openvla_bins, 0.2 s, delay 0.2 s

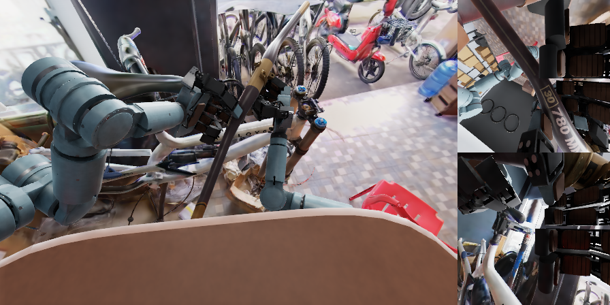R 48 -161 512, -97 -23 4, -21 78 -59, 0, tips -66 -89 87, -67 -94 99, -41 -93 88, -14 -81 61, 5 -92 53. L 23 -81 456, 89 45 -5, 5 2 100, 28, tips -73 80 103, -76 124 112, -47 120 105, -12 82 60, 8 92 53. Base. Head -5 55. Camera 1669, 0 -56 -83

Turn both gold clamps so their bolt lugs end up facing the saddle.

128 127 126 131 131 127 0 128 128 128 128 128 128 128 128 128 128 128 128 128 128 128 128 127 127 132 129 127 0 128 128 128 128 128 128 128 128 128 128 128 128 128 128 128 128 128 128 128 128
